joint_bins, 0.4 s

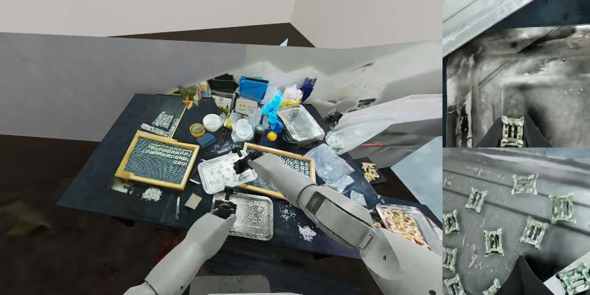R joints -39 -12 61 35 -41 -31 21, 675 -28 38, 26 44 -86, 57 -79 -23, 0. L joints 3 17 -44 -82 45 39 -38, 461 35 35, 46 -3 -89, -20 -98 -7, 19. Torso joints -100. Base. Camera 160 62 943, 59 -1 -81, -1 -100 1

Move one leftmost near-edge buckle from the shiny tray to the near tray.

128 128 128 128 128 128 128 0 129 128 127 134 127 124 131 19 128 128 128 128
